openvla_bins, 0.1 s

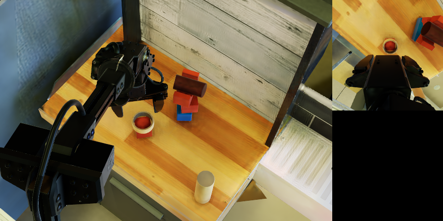R -48 -8 881, 0 44 90, 99 -13 7, 55. Camera 895, 0 -46 -89

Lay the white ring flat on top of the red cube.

done
